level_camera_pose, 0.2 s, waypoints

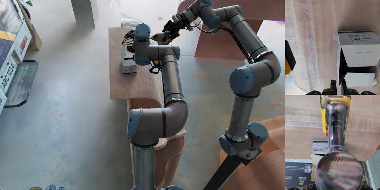R 128 770 1098, -75 64 -17, 21 -1 -98, 52. L -25 869 1077, -11 85 52, -99 -6 -11, 11. Camera 1272, 1 77 64, 100 -1 0
R532692524425564483521499402052 L494717519489585552401494489011

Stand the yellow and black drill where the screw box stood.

R532692525425564483521499402011 L493715516490584553401495488010
